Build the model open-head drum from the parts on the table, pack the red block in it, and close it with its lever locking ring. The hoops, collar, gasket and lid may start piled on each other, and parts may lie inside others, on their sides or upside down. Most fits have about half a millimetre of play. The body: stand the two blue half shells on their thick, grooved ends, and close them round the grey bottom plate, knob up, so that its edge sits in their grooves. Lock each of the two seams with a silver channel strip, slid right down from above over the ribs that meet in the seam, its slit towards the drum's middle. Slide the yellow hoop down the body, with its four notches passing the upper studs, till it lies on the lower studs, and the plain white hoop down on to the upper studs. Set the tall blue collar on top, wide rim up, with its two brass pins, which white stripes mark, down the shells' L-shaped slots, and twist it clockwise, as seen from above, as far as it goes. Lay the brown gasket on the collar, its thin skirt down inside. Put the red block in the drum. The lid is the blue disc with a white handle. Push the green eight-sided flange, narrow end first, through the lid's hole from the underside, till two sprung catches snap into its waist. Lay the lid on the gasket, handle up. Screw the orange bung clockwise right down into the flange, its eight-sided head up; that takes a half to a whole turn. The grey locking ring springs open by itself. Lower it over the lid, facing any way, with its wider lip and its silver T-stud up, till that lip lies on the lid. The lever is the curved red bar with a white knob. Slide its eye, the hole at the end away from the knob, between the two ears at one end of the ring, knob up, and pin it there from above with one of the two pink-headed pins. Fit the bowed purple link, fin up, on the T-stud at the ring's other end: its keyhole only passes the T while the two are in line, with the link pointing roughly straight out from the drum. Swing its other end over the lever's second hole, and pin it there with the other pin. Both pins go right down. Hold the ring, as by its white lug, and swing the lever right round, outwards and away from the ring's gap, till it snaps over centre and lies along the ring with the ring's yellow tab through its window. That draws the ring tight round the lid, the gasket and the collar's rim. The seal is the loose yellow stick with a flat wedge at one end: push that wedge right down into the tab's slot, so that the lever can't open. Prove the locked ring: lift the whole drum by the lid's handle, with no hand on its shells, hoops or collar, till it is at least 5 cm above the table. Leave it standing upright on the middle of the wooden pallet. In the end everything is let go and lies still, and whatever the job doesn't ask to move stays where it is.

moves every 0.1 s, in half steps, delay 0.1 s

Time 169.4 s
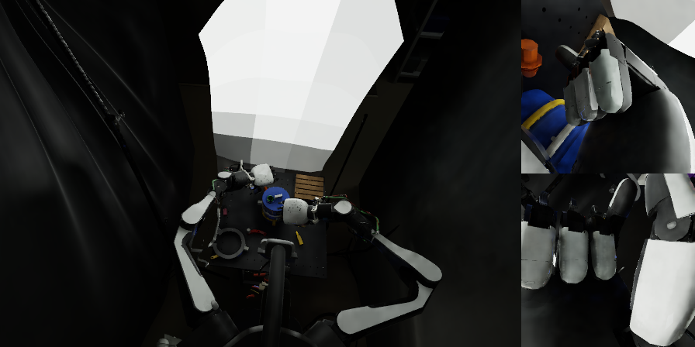C555 R537753374479595478597517483014 L512780428527596497586477546036

R559398580535530513500
R561400580535530513500
R564410574532530513500
R564420569528532512500
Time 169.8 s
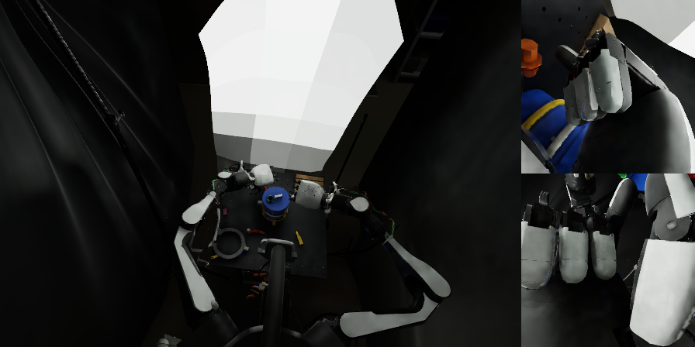C555 R548736389472596506591528470014 L512780428527596497586477546036

R553444551520526509500
R539462537514520506500
R517478517506510506500
R501486507503504506500
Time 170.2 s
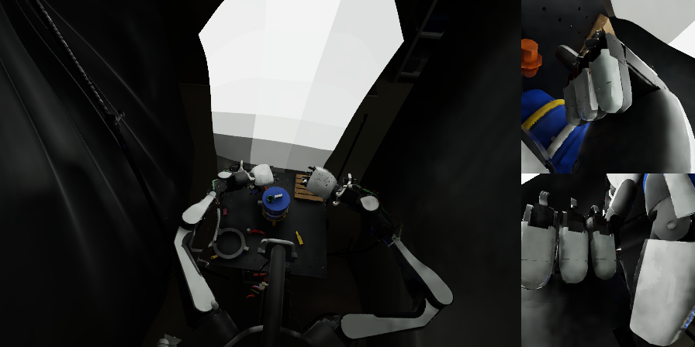C555 R559728399473594522585534460014 L512780428527596497586477546036

R494488503
R492488500
R490488498
R492490500
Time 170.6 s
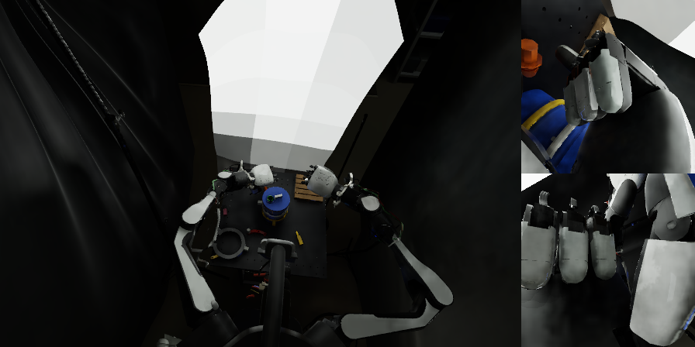C555 R559727399473593524584535459014 L512780428527596497586477546036

R494492500
R496494499
R497496500
hold
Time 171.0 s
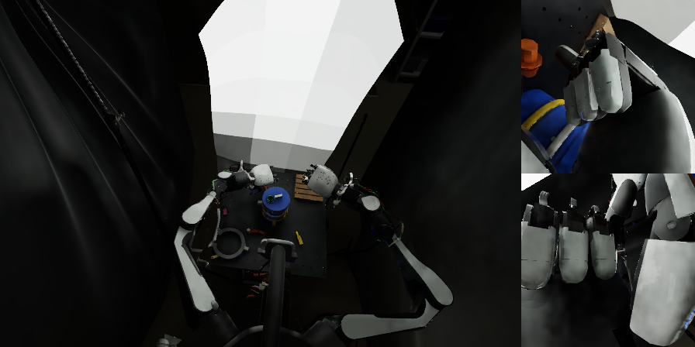C555 R559726399471593524583537459014 L512780428527596497586477546036

hold
hold
R499500499500498500540 L503510500
R499500499500498500540 L508522500499502501500
R500500500500500500540 L510528499
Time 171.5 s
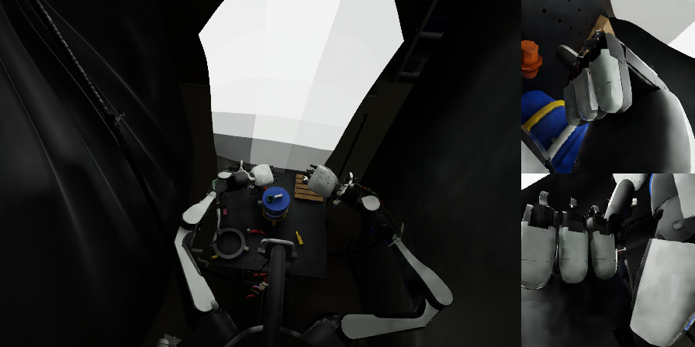C555 R559726399471593524584537459029 L512781428527596497586477546036

R501500501500502500532 L513528499
R501500501500500500522 L510522499
R500500500500500500514 L506516500
R500500500500500500509 L504508499
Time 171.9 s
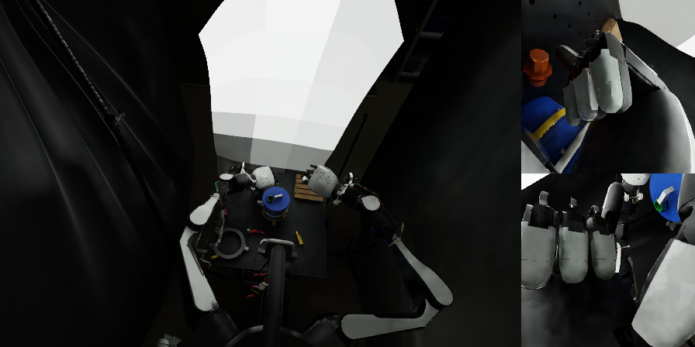C555 R559726399471593524584537459059 L514785428527596496586477545036

R500500500500500500507 L504506496
R500500500500500500505 L504506496
R500500500500500500505 L501506499
L501506499
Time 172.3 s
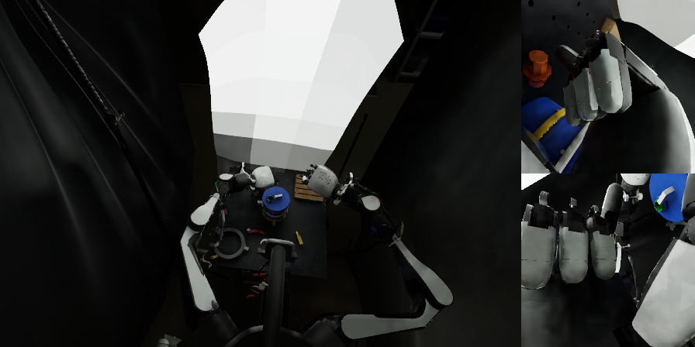C555 R559726399471593524584537459063 L514785428528596496586477545036

L503506497
L503504497
L501504499
L501504499501500501466
L500504500501500501466
L503500497499500499479
L503496497499500499491
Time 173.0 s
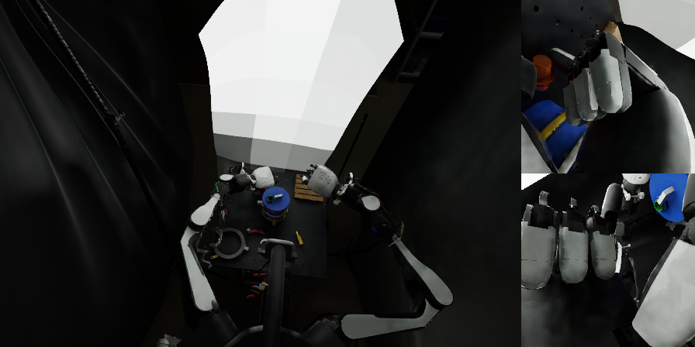C555 R559726399471593524584537459063 L513786429527596498586477546014

L500498500500500500491
L500496500501502499491
L497496503
L497498503
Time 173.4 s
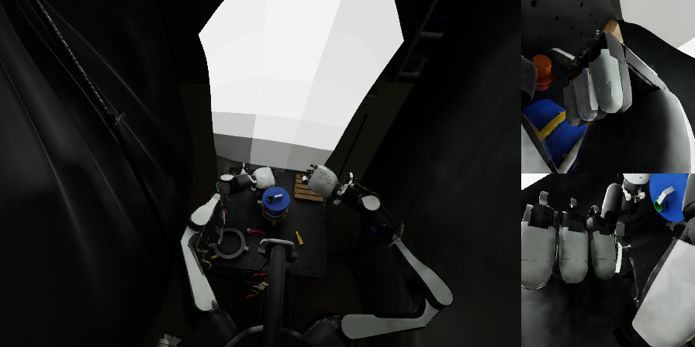C555 R559726399471593524584537459063 L514786428527596497586477545014

hold
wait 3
L499474501
L499450501
L487412504508504500491
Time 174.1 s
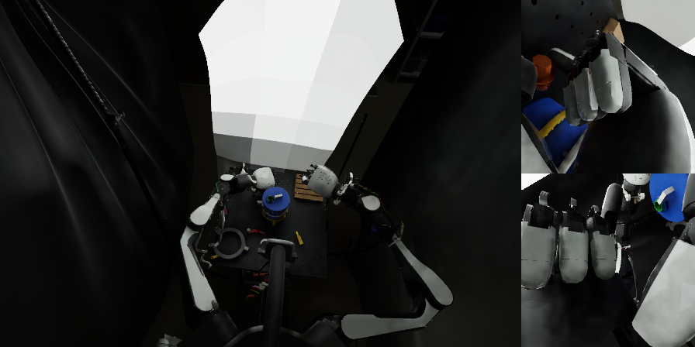C555 R559726399471593524584537459063 L514785428526597497587478545014

L477388505518510502491
L465378498535524507491
L459380493549536510491
L469394480556540509491
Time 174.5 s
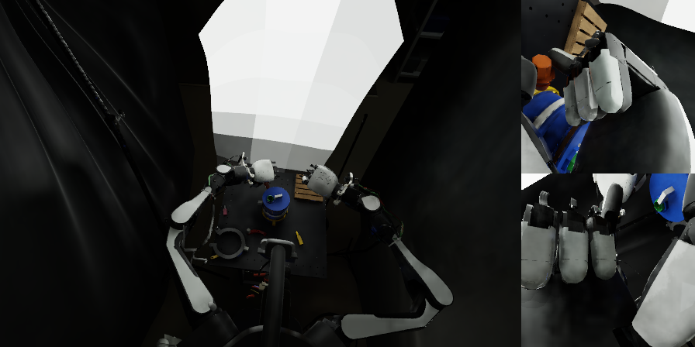C555 R559726399471593524584537459063 L511765428522597511592476530014

L482408470557540506491
L495420458555540505491
L503428452557540503491
L512432446557540501491
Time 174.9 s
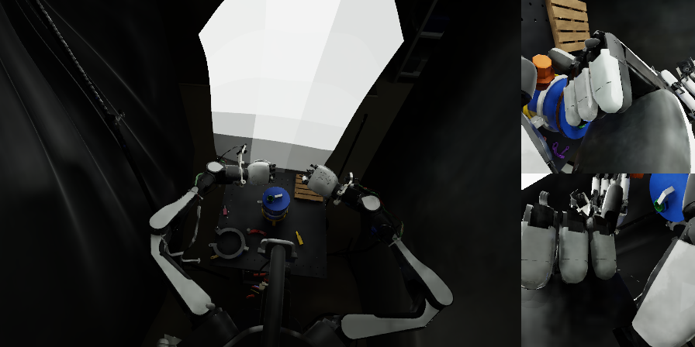C555 R559726399471593524584537459063 L509748423524587543597477493014

L516436439557540498491
L519444431555540493491
L521450424552540491491
L519460417552538488491
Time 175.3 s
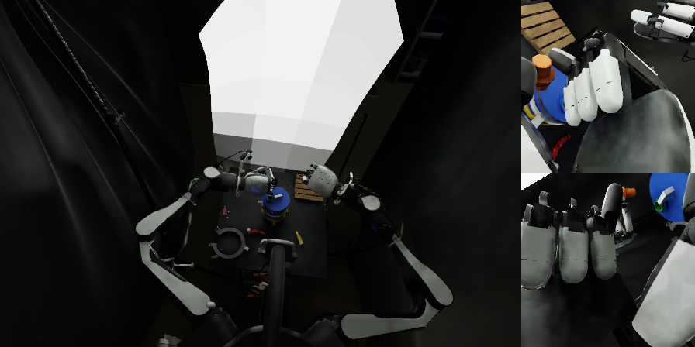C555 R559726399471593524584537459064 L513735413541562567590486458014

L516468411552538485491
L509504429535528488491
L503534452521518490491
L499546479509508497491
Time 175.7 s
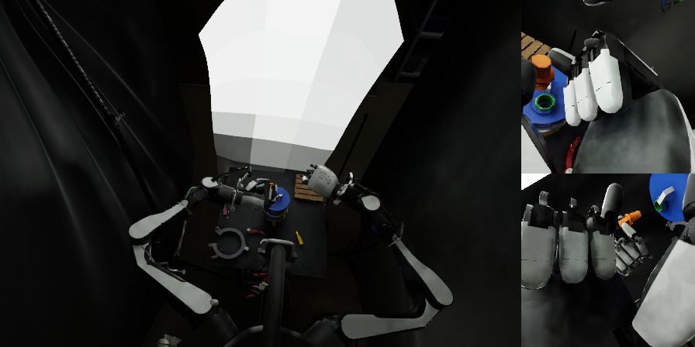C555 R559726399471593524584537459064 L517731398563533570576495435014

L499542493
L501524501
L503516500
L503508500
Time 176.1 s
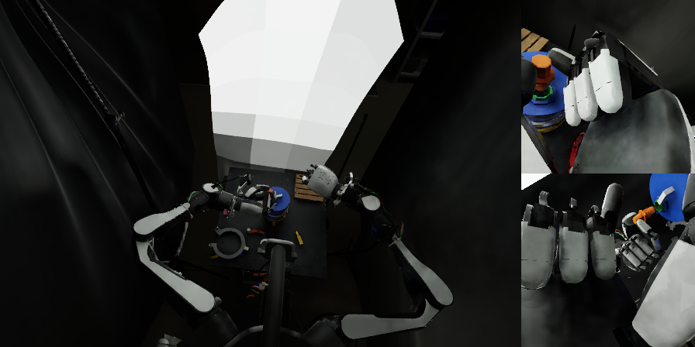C555 R559726399471593524584537459064 L516738396564532570575497434014

hold
hold
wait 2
L501504501493506504491
L501510501486510511491
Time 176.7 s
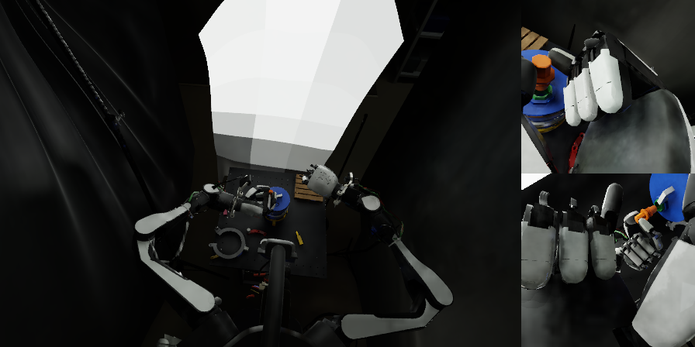C555 R559726399471593524584537459064 L517739396564533569574496433014

L501510504491508508491
L501508504
L501516501
L501518499
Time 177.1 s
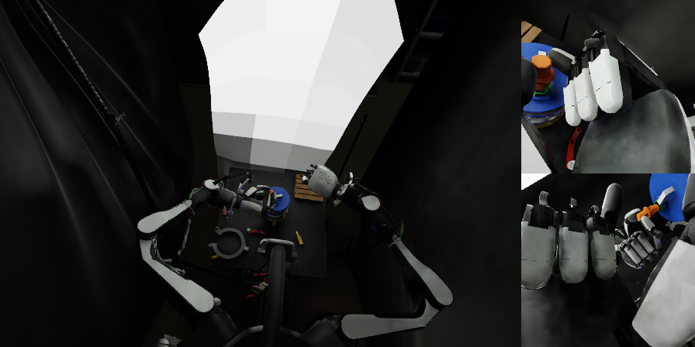C555 R559726399471593524584537459064 L517741397565539565572496430014

L501518499
L500518500
L499520501
L500514500
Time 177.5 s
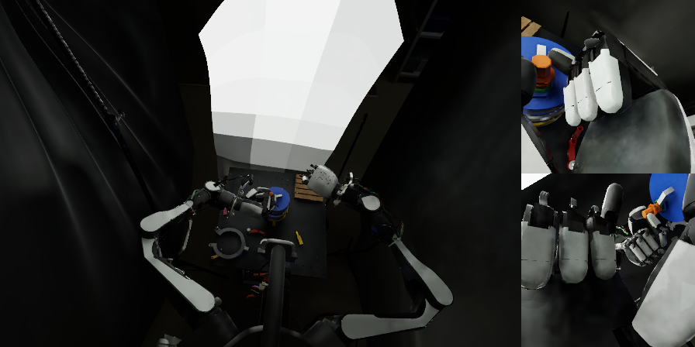C555 R559726399471593524584537459064 L517744396566539565571496430014

L499510499
L500504500
hold
hold
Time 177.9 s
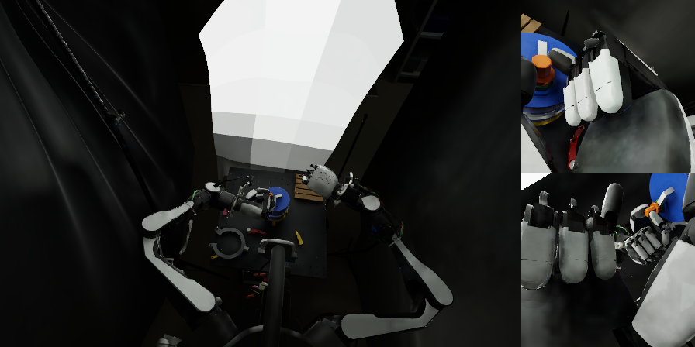C555 R559726399471593524584537459064 L517746396566539565571496430014

L500500500500500500520
L500500500500500500520
L500500500500500500516
L500500500500500500510
L500500500500500500507
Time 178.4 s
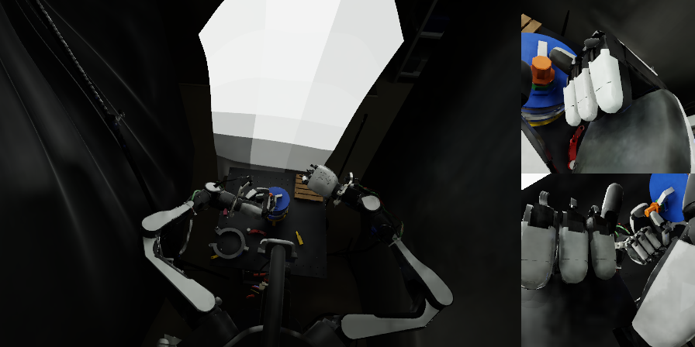C555 R559726399471593524584537459064 L517746396566539565571496430021

L500500500500500500506
L500500500500500500505
L500500500500500500505
L500500500500500500505
L500500500500500500505
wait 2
R469508483503484492465 L490480490501500501540
R440516467506468483465 L479460481501500501540
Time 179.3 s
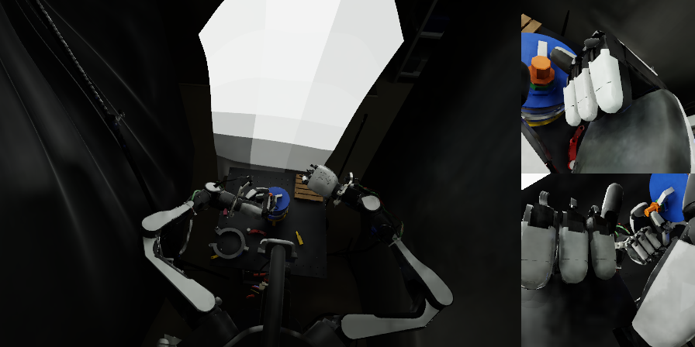C555 R559726399471593524584536460061 L517746396565540565572496430027

R406532444509448472475 L442452492497492503537
R383542430512432466491 L411456506491484503523
R382556422513426465500 L381474538484474504515
R390562423513426468500 L366490564480466505509
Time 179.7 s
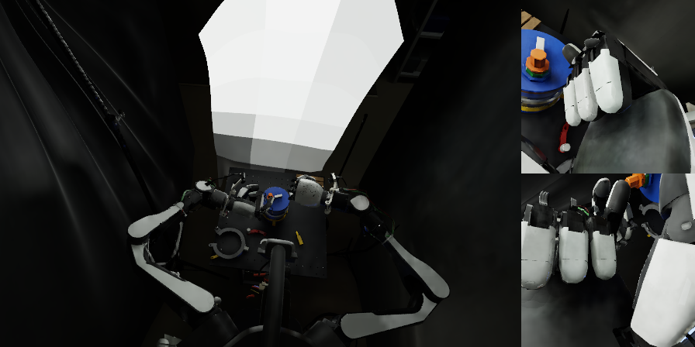C555 R543731390481595524597522493034 L507739395562544565574493434060

R400572421512426475500 L365490579473458498507
R403578421512422477500 L366486578469456494506
R406586418509422486500 L376486568472460491505
R409588421509422492500 L383492561476462496505
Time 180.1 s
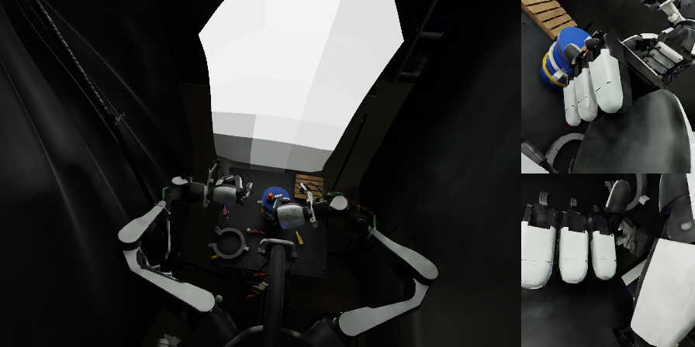C555 R524743377484595528590502543034 L484737408545557568588480458064

R409596418507422501500 L409500544483472500500
R407600420507422510500 L432500530490480501500
R410606423504428518500 L464500515496490501500
R410608426503434523500 L486500506
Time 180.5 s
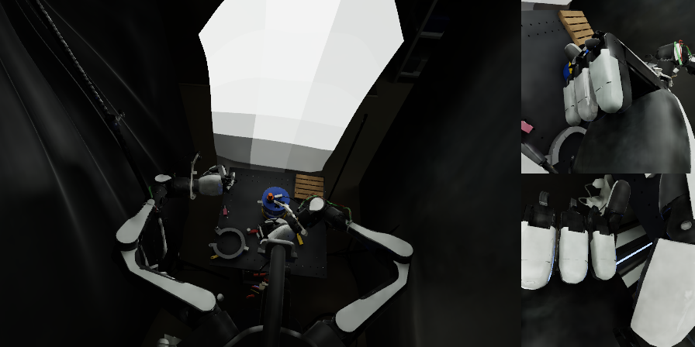C555 R508759363467591526557497582034 L468737416534564569594476477064

R430600446500456517500
R445590464497474508500
R465566484497488503500
R477548497
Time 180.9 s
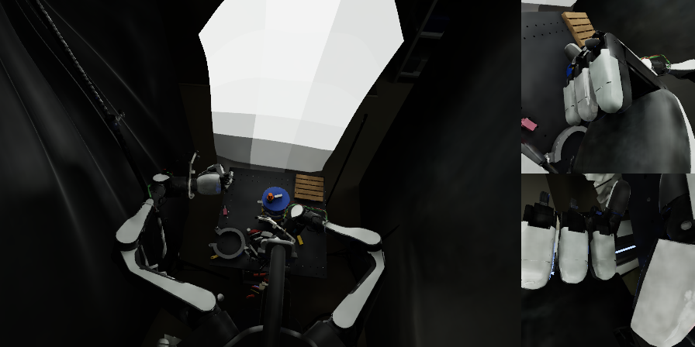C555 R496776355451586517533500594034 L466737417533565569594476477064

R487524498
R496510499
R500504497
hold
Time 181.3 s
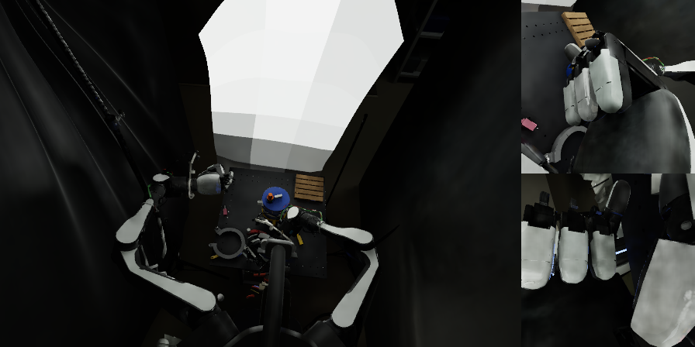C555 R495780355451586516532500595034 L466737417533564569594476477064

R501504499
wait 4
R499512499
R499526499
R494530500
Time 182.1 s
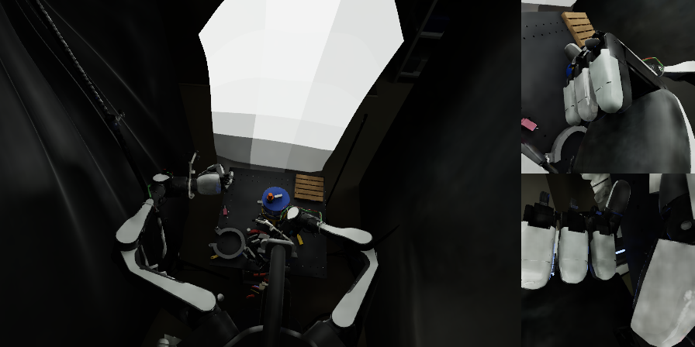C555 R495782355451586516532500595034 L466737417533564569594476477064

R492528500
R492518500
R492514500
R496508501
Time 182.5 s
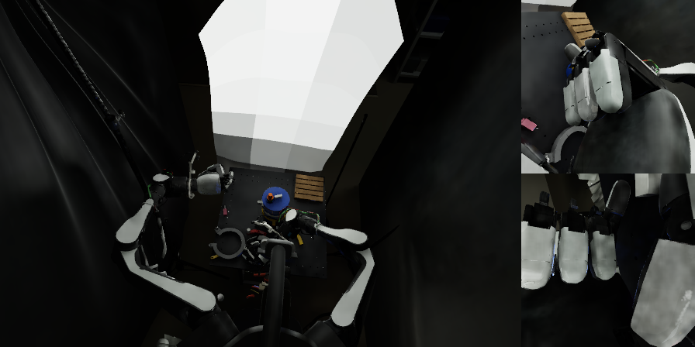C555 R494786355452586516532500595034 L466737417533564569594476477064

R499504501
hold
hold
R499500499500500500467
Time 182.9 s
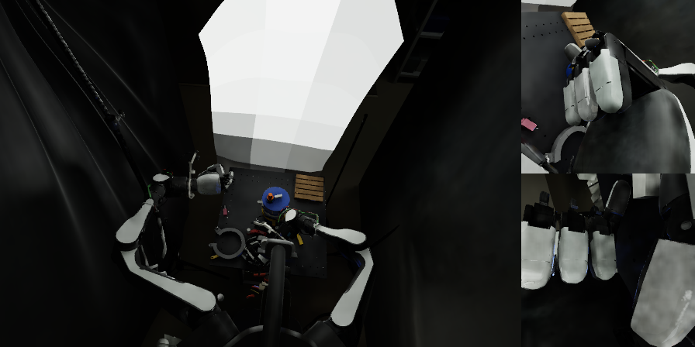C555 R494787355451586516531501595034 L466737417533564569594476477064

R500500500500500500467
R500500500500500500480
R500500500500500500493
R500500500500500500493
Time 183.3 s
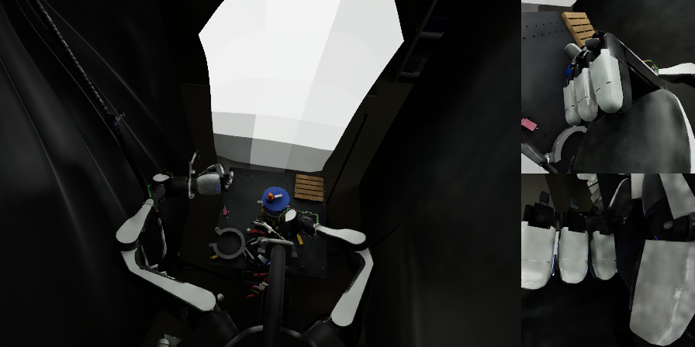C555 R494787355451586516531501595012 L466737417533564569594476477064

R500500500500500500493
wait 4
R499474501
R499446504503500500493
R470424495503514500493
R438406494504530504493
R409420499503550506493
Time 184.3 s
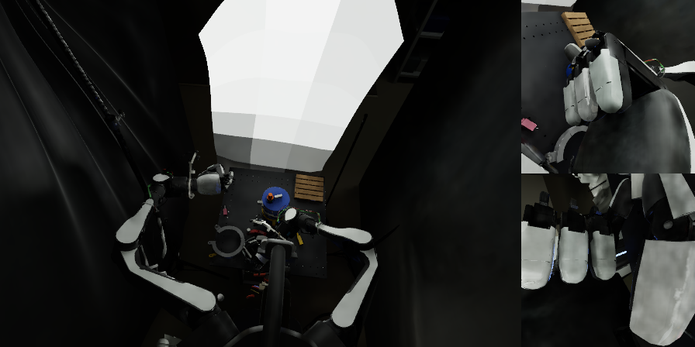C555 R491780355456588519538500592012 L466737417533564569594476477064

R397440503503562506493
R413468529500570503493
R429478550497574500493
R453492577497578497493
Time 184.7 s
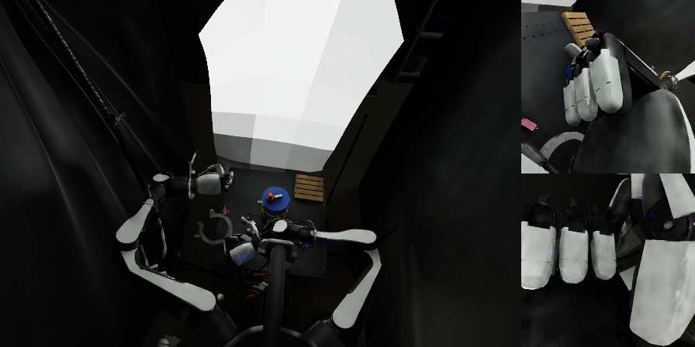C555 R475772359467588535573501568012 L466737417533564569594476477064

R469498594500576497493
R486504606500576497493
R496506610500576497493
R507508613503578497493
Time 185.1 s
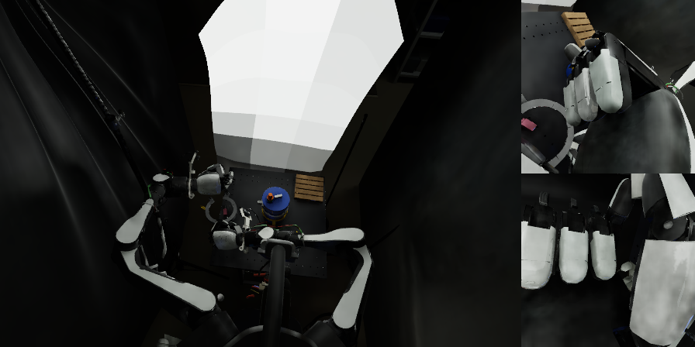C555 R471773377490590543598500522012 L466737417533564569594476477064

R513508616504578496493
R520504612507576496493
R522500608507576499493
R526498598510576499493
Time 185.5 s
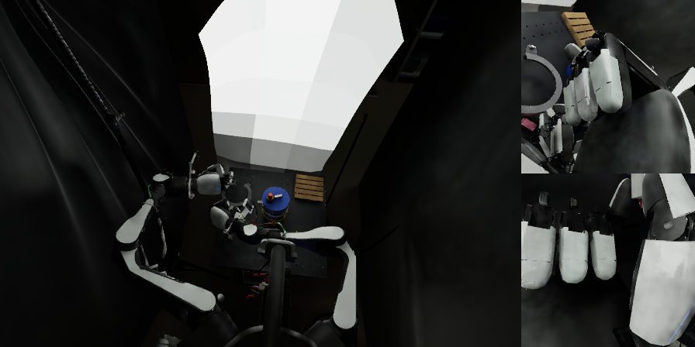C555 R477776399516589542595497469012 L466737417533564569594476477064

R530498591510576499493
R523516561508558500493
R514536537507540499493
R501540516506518497493
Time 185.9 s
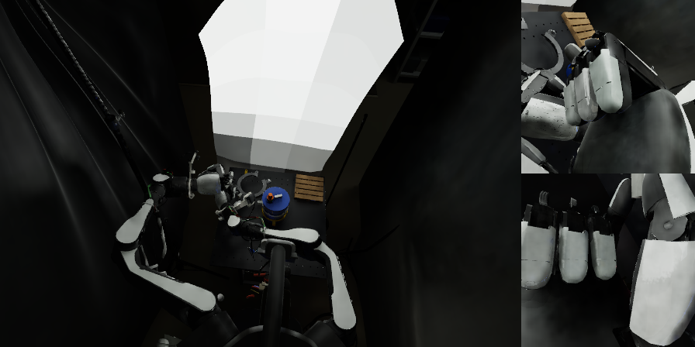C555 R485778415534587535572500431012 L466737417533564569594476477064

R492538500
R492528494
R493516499
R497504503
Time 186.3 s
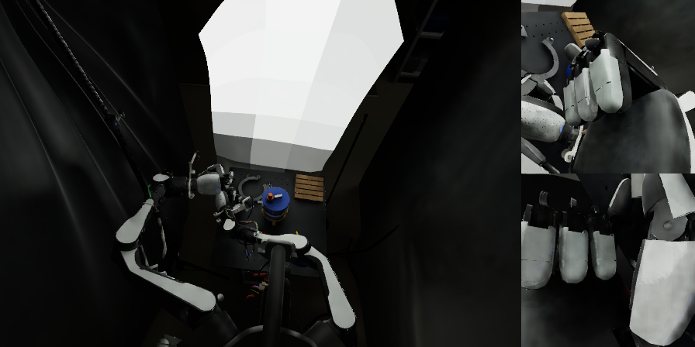C555 R484786414536587534569499427012 L466737417533564569594476477064

R500496506
R500496503
R500496503
R500496503
R500496503
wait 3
R501504501
R501510501
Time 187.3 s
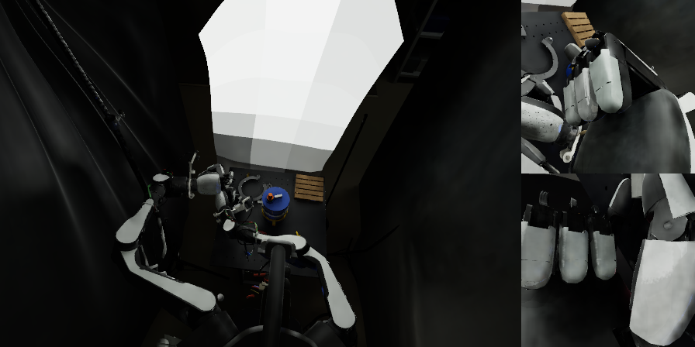C555 R484787415536587534569500427012 L466737417533564569594476477064

R500512500
R499508499
R499504499
R500504497
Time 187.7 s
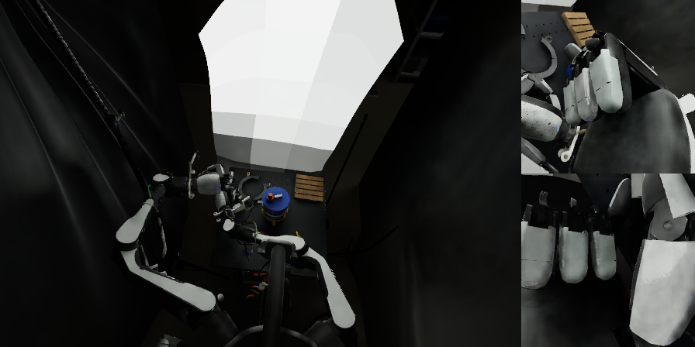C555 R484787415537586535568501427012 L466737417533564569594476477064

R500504497
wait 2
R500500500500498500521
R500500500500500500521
R499500499500500500516
R501502499500500500509
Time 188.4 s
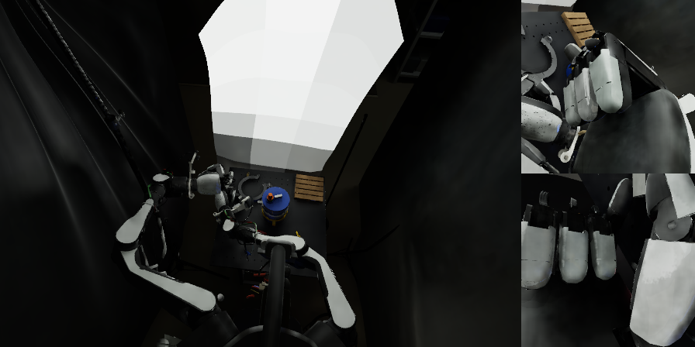C555 R484787415536586535569501427017 L466737417533564569594476477064

R500502500500500500507
R500500500500500500505
R500500500500500500505
R494474497 L500500500500500500466
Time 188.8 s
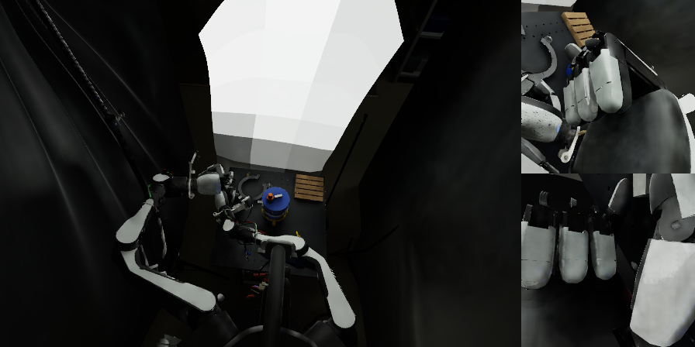C555 R484787415536586536569501428020 L466737417533564569594476477064

R490448496 L500500500500500500466
R475444460496494507500 L500500500500500500475
R461436437496486510500 L500500500500500500490
R475450404491478517500
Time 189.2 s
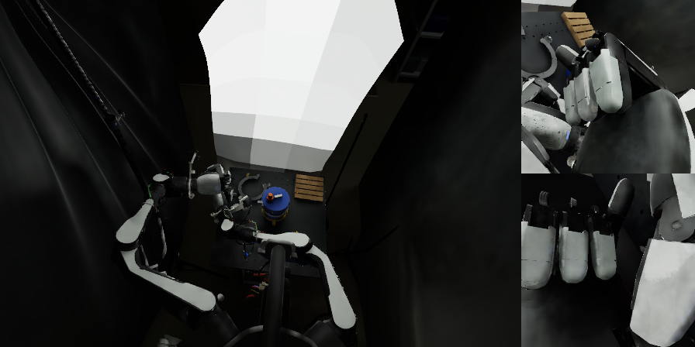C555 R481779411535587535570500429021 L466737417533564569594476477036

R498462384488474523500
R546458390488476525500
R590444406490480527500
R622430430494488528500 L521518487487498487500
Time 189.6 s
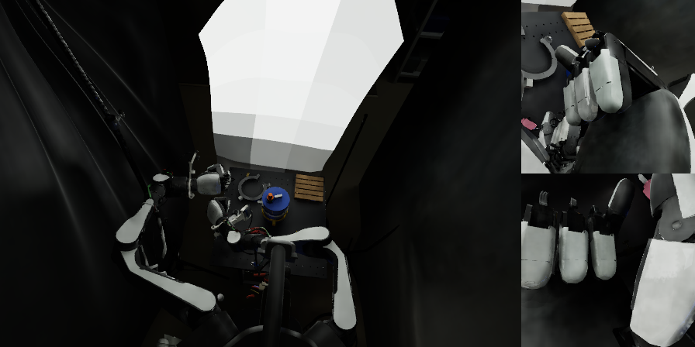C555 R478771392516593533581507441021 L466737417533564569594476477035

R641422443497494528500 L543538478476498473500
R646420458500500525500 L555560468462492459500
R643418469504506524500 L561570462454486450500
R639424476507510521500 L550566468452478446500
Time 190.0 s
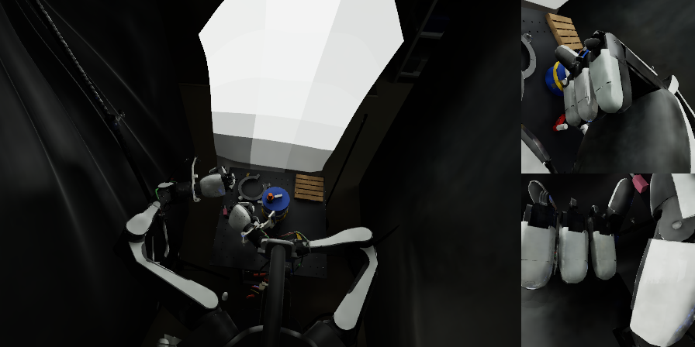C555 R499759380496595530581521444021 L472742414544567561587452490035

R637428477507510518500 L540558472455472446500
R640432483507514516500 L526550480457466447500
R643434489508518514500 L519548482458464449500
R649442494510522510500 L510544487459460450500
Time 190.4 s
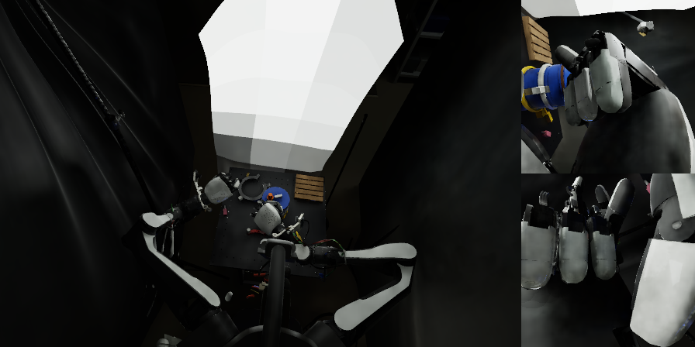C555 R521746375484593533573534441021 L477751412556564553562425525035

R651450497510524504500 L506542489459458450500
R647466504508524500500 L504540490459454453500
R640478506507524496500 L506536492461454454500
R616488510506520492500 L509538489459454456500
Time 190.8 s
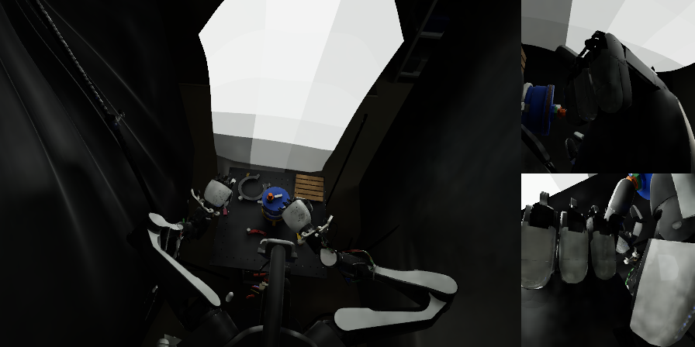C555 R545738374482590540563542435021 L475758412558559556522422559035

R589494511503516492500 L509538489459454456500
R548498506500508494500 L514538486457454459500
R521500502 L520536486455454460500
R507500501 L530530485451456461500
